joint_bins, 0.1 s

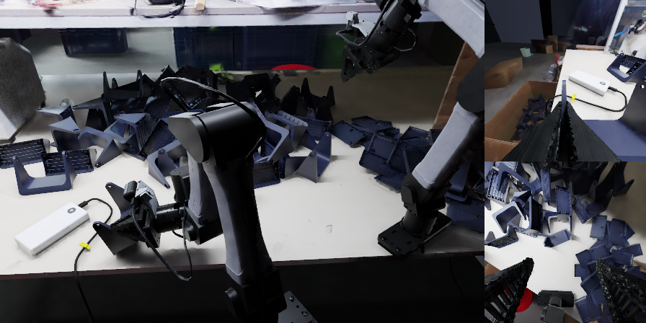R joints -13 78 99 -84 -7 -12, 280 -270 316, 46 2 -89, 2 -100 -1, 94. L joints -2 109 22 67 -64 -19, 326 371 87, 45 88 -17, 89 -45 2, 9. Camera -252 432 616, 69 -46 -57, -55 -83 0

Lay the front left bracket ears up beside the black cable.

128 128 128 128 128 128 255 123 130 127 127 123 122 16
